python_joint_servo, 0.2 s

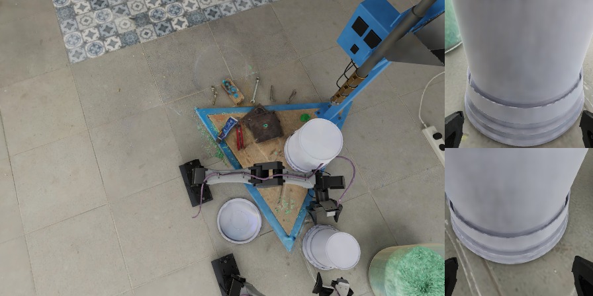R joints -37 129 85 -53 -53 -99, 389 -355 42, 43 68 -60, 85 -53 1, 90. L joints -23 162 131 -27 71 55, 476 -139 38, -20 -94 -27, -98 21 1, 90. Camera 42 10 1262, 10 26 -96, 94 -35 0
right.servo_j([-0.644, 2.249, 1.491, -0.922, -0.922, -1.723])
right.gripper.move(0.090)
left.servo_j([-0.393, 2.820, 2.287, -0.468, 1.244, 0.969])
left.gripper.move(0.090)

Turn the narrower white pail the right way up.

right.servo_j([-0.647, 2.243, 1.469, -0.954, -0.971, -1.740])
left.servo_j([-0.393, 2.833, 2.296, -0.488, 1.288, 0.981])
